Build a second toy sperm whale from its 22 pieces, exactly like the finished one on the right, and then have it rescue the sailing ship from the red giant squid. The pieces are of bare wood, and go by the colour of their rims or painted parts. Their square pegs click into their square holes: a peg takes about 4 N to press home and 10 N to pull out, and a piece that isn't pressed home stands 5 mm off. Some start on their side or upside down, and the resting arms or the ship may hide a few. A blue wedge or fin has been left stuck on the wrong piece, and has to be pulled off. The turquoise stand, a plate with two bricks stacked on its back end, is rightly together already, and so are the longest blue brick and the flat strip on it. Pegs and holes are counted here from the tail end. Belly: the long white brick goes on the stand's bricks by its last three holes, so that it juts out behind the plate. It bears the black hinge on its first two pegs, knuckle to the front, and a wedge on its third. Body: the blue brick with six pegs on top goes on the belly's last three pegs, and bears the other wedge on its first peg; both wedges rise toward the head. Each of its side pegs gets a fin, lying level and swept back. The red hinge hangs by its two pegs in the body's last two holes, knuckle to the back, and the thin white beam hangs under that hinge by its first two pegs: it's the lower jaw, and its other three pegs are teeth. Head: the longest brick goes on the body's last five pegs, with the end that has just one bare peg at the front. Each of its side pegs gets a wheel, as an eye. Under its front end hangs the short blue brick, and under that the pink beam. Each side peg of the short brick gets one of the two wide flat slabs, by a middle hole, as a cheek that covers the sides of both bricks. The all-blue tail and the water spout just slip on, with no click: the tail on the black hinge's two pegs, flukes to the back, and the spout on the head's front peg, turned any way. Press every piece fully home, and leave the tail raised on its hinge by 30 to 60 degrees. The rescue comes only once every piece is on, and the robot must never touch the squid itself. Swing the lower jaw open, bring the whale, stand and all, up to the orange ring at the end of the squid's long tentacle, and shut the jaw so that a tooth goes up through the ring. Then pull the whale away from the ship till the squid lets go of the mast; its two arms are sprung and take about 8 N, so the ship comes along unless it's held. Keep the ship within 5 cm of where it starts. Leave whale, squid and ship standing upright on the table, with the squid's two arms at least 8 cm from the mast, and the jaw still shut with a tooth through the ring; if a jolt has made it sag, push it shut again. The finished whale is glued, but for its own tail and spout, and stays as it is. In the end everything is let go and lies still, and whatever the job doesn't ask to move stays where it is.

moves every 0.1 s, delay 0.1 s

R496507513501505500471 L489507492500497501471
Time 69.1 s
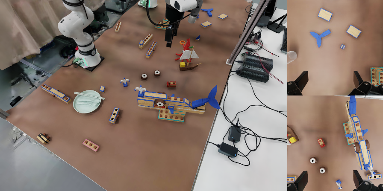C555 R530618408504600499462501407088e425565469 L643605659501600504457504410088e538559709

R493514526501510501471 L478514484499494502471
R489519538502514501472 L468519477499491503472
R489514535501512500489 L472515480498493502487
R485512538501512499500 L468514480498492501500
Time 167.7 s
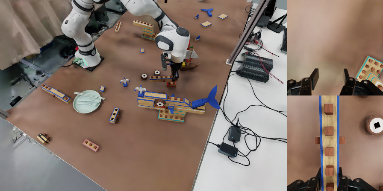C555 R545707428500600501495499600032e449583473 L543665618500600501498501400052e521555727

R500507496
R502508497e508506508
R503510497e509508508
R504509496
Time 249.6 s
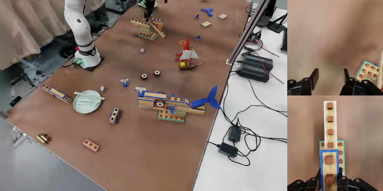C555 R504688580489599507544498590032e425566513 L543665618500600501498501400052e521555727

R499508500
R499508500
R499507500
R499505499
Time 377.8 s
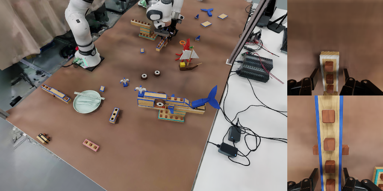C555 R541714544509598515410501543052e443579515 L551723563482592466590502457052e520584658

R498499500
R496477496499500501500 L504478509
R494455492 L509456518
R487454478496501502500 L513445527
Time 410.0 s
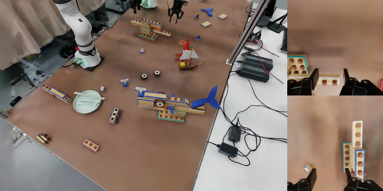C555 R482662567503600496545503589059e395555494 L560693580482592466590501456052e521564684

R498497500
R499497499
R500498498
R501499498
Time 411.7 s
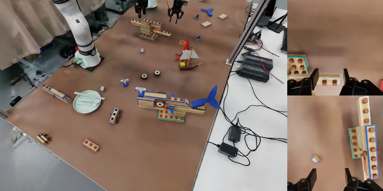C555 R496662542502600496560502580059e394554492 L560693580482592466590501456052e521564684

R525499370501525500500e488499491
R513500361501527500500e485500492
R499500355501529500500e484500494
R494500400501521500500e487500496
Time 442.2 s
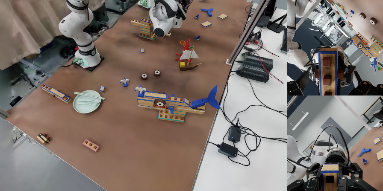C555 R563646552547500588562571467032e439572477 L556651551451497413560571463085e534570677

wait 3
L499500502500500500460
L499500502500500500460
L499500502500500500460
L499500502500500500460
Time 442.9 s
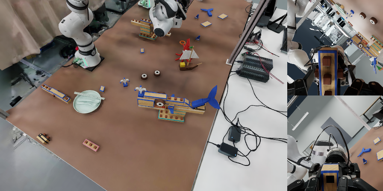C555 R563646552548500588562571466032e439572477 L556651551451496413560571463055e534570677

R500499502 L500501501501500500460
R500499502 L500501501501500500460
R500499502 L500501501501500500460
R500499502
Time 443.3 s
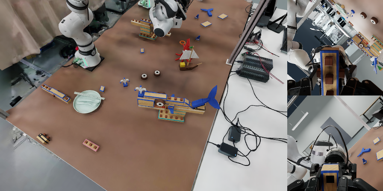C555 R563646552547500588562571467032e439572477 L556650552451496413560571463054e534570678

R500499502
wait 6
R501499501500500499516
R501500501500500499516
R501500501500500499516
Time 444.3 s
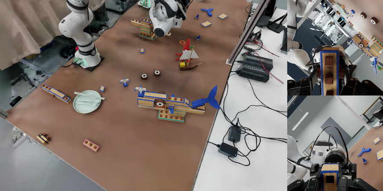C555 R563646553547499588563571467043e439572477 L556651552451497413561571464054e534570678

R501501500500500500510
R502502498 L498498500
R502502497 L498498500
R502502497 L498498499
R502502497 L498498499
R501502497 L498498499
R501502497 L498498499
R501503497 L499498499
R494502485 L499498499
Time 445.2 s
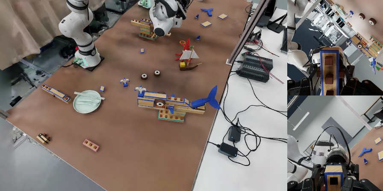C555 R563645553547499588563571467048e439572477 L556651552451497413561571464054e534570678

R486502472
R479502464
R477500469
R474498473
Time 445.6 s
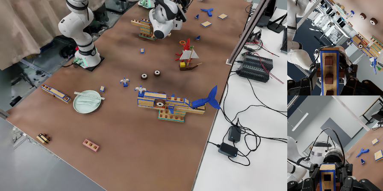C555 R562647545548499588562571467048e438572475 L556651552451497413560571463054e534570678

R473496478
R473495483
R473494485
R475494487
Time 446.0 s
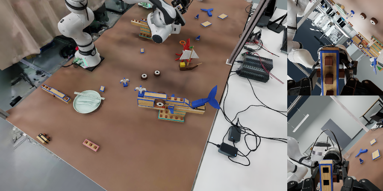C555 R559647538548498588562571467048e436571473 L556651552451497413560571463054e534570678

R477494489
R478495491
R479495492
R479495492
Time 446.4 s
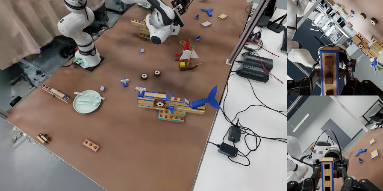C555 R557647535548499588562571467048e434570472 L556651552451497413560571463054e534570678

R479494492
R481494494
R483494497
R484494499
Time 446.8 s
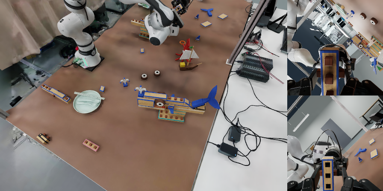C555 R556647533548499588562571467048e434569472 L556651552451497413560571463054e534570678

R484494500
R484494500
R485494500
R487495500
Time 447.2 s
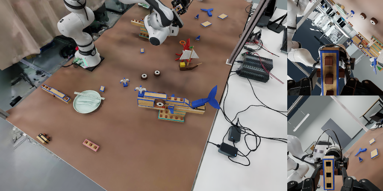C555 R554647533547499588563571467048e432568473 L556651552451497413560571463054e534570678

R490496499
R495497500
R498499500
hold
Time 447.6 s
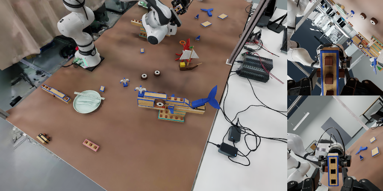C555 R552645533547500588562571467048e430567474 L556651552451497413560571463054e534570678

R503502500
R503502500
R503502500
R503502500
R503502500
R503502500
R503502500 L489501511502502495490
R503501500 L478502521503505491490
R503501500 L471502529504507488490
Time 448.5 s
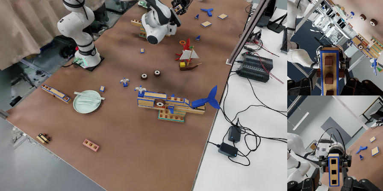C555 R551646533547500588562571467048e430567474 L553653553447501415561570462054e534569679

R503500500 L465498535505507485490
R503499500 L461496541506507483490
R503498500 L462494541505506484490
R503498500 L460493543505506483490
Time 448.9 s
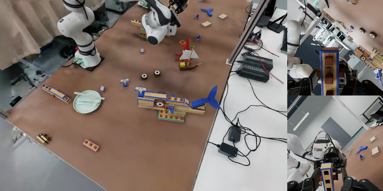C555 R552646533547500588562571467048e430567474 L544653561439514422566564460054e530565686

L460494544505507483490
L465495540504506485490
L464495540504507484490
L462497541505509482490
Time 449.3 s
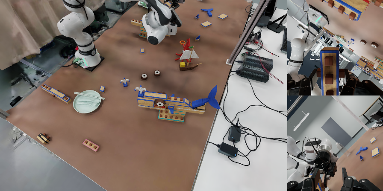C555 R552646532547499588562571467048e431567473 L536653569436527428571557458054e527560695

L468497533504507486490
L466495531504507485490
L464496531506508483490
L461498530507510480490
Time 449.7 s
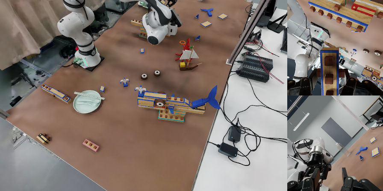C555 R552646532547499588562571467048e431567473 L526654577435544438575546453054e523557705

L459496528507511480490
L459495522507511479490
L461496518507511479490
L462497510507511479490
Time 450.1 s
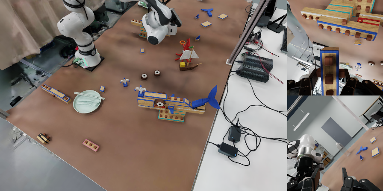C555 R552646533547499588562571467048e431567473 L517654581437560450577537448054e520556710

L463497503507512479490
L464497493506512479490
L464497484506512479490
L466508476505511482490
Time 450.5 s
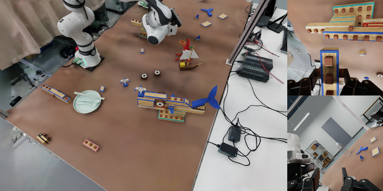C555 R552646533547499588562571467048e431567473 L506654582446577465576526440054e518556710

L468521471504509484490
L472530469504508487490
L474537468504507488490
L475538468503507489490
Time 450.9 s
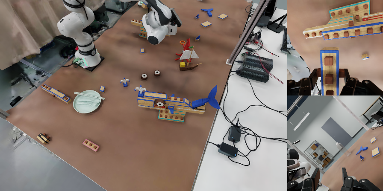C555 R552646533547499588563571467048e431567473 L498662575457587476573518434054e515558700

L475537467503507489490
L480525474501505492490
L479524474501505493490
L478525474501505492490
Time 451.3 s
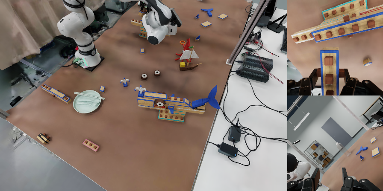C555 R552646533547499588563571467048e431567473 L493672568464591482570514430054e513562688

L475529473502506491490
L478522477501505493490
L476525475501505493490
L476527473501506493490
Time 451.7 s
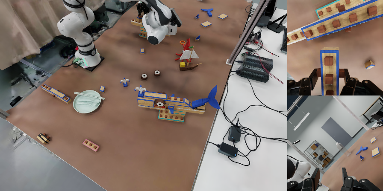C555 R552646533547499588563571467048e431567473 L488680563470595487568511427054e511567679

L474530471502506491490
L477523476501505494490
L476525475502505493490
L476526475502506493490
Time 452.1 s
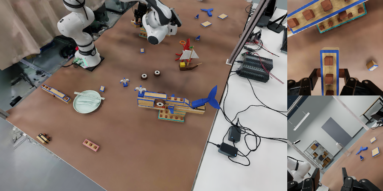C555 R552646533547499588563571467048e431567473 L483688557477597491565508425054e508572671

L475529474503507491490
L479521479503505493490
L477524477503505493490
L477526476503506492490
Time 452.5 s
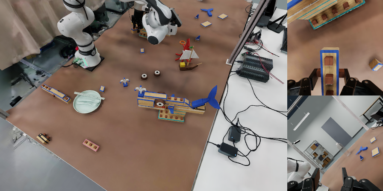C555 R552646533547500588562571467048e431567473 L478697551485599496561506421054e503582662

L475529473504507491490
L478522477503506493490
L478526477502505494490
L481529479502505494490
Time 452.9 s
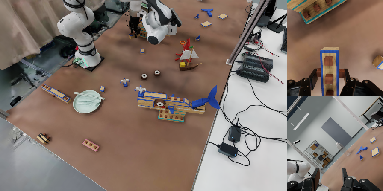C555 R552646533547500588562571467048e431567473 L473705546491600500558505419054e499591655

L483529480502505494490
L484524483501504495490
L487521486500503497490
L490518491
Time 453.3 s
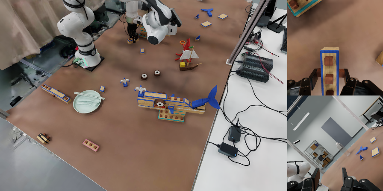C555 R552646533547500588562571467048e431567473 L470715542496600502555504417054e496601650

L493514494
L494511496
L494508496
L493504495
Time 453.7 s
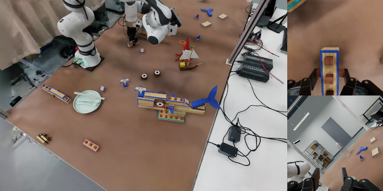C555 R552646533547500588562571467048e431567473 L471720542497600503555504417054e495605648

L493504495
L493504495
L493506495
L493507494
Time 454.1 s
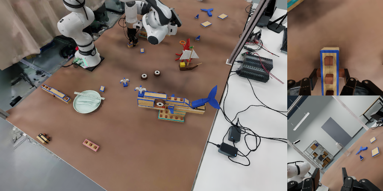C555 R552646533547500588562571467048e431567473 L471722543497600504555504417054e495606648

L492504494
L492503494
L492503494
L492503494
L492503494
L493503495
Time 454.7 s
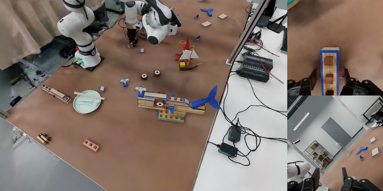C555 R552646533547500588562571467048e431567473 L470722542497600503555504417054e495606648

L493503496
L494503497
L496503498
L497503499
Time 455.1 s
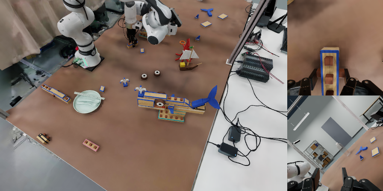C555 R552646533547500588562571467048e431567473 L469722541497600501554503416054e494607648

L498503500
L499503500
L499503501
L500502500
L501501499500500500490
L501501499500500500520
L501501499500500500520
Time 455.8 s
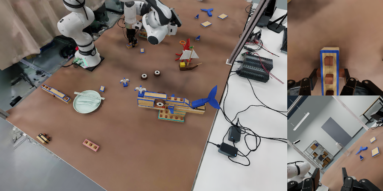C555 R552646533547500588562571467048e431567473 L469722541497600501554502416054e494607647

L501501499500500500520
L502500500500500500515
L502496500
L502492500
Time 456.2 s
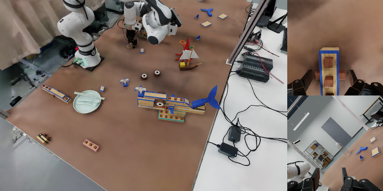C555 R552646533547500588562571467048e431567473 L469724540498600501554502416074e494608647

L502492501
L502493502
L501495505
L501496505
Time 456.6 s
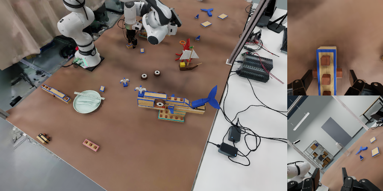C555 R552646533547500588562571467048e431567473 L469723539498600500554501416074e494608647

L501497506
L501497506
L501484505
L502470504
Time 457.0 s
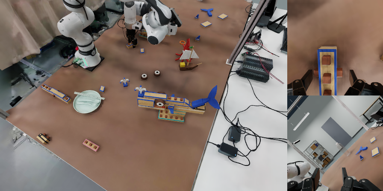C555 R552646533547500588562571467048e431567473 L469722540498600501554502416074e494607648

L502457504
L502464504
L507464509500499500500
L511466513
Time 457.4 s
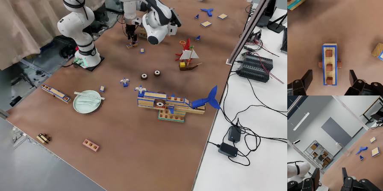C555 R552646533547500588562571467048e431567473 L469710539497600501554502416074e495601650

L515464517500498499500
L519462522501498499500
L521461526501497500500
L523462529500497500500
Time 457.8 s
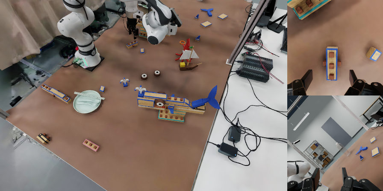C555 R552646533547500588562571467048e431567473 L474698543498600501556502417074e497593655

L517474524
L517475525500498500500
L518474524500497500500
L521471525
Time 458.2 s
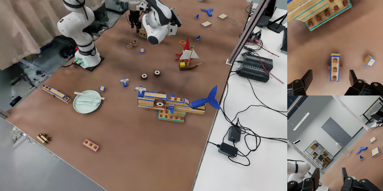C555 R552646533547500588562571467048e431567473 L479689549497600501558502419074e499583661

L516477520
L518476523500498500500
L520475525500497499500
L524474528500497499500
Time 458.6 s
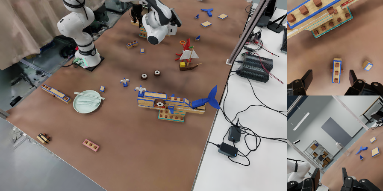C555 R552646533547500588562571467048e431567473 L485680556497600501561503421074e502575669

L530480532500496499500
L534487536499496499500
L537495539499495499500
L527500529499497499500
